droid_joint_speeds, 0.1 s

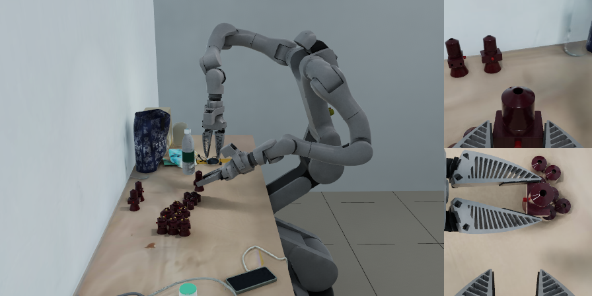R joints 40 -20 -113 -105 128 -61 -22, 397 27 178, 5 11 -99, 92 -38 1, 41. L joints 107 19 6 -140 -9 39 -3, 451 109 94, 81 -32 -49, -37 -93 0, 49. Camera 552 1782 853, -10 -93 -34, -99 11 0

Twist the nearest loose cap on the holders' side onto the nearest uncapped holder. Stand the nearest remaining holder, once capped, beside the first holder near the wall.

[-0.09, -0.24, 0.15, -0.19, -0.68, -0.21, 0.53, 0.65, -0.64, -0.35, 0.01, 0.40, -0.01, 0.27, 0.27, 0.83]
